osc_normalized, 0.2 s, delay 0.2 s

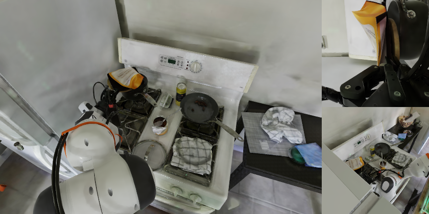R 691 405 145, 100 -2 -8, -8 0 -100, 10. Camera 152 -8 816, 59 18 -79, 29 -96 0

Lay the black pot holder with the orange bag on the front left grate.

[-0.249, -0.043, 0.045, 0.004, -0.004, 0.006, 1.00]
